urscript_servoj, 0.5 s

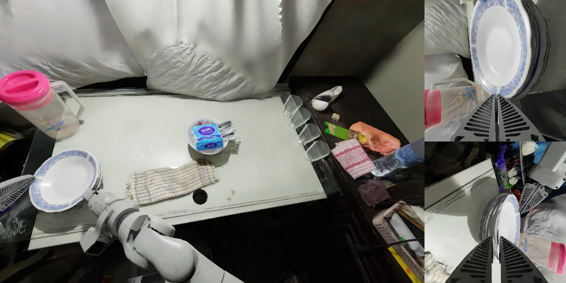R joints -37 -23 -65 -79 -45 4 33, 423 149 96, 54 61 -58, 29 51 81, 14. L joints 50 47 32 -52 42 -34 -14, 500 342 79, 79 -36 -50, -45 21 -87, 2. Base. Camera 223 -117 729, 47 -21 -86, -18 -97 14
servoj([-0.6430, -0.3964, -1.1288, -1.3751, -0.7778, 0.0717, 0.5695]) # right
rq_move(225) # right
servoj([0.8782, 0.8279, 0.5499, -0.9074, 0.7411, -0.5967, -0.2515]) # left
rq_move(251) # left
set_base([0.000, 0.000, 0.0000])

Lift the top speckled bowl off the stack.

servoj([-0.6358, -0.3771, -1.1343, -1.3421, -0.7798, 0.0787, 0.5583]) # right
rq_move(223) # right
rq_move(250) # left
set_base([0.000, 0.000, -0.0001])
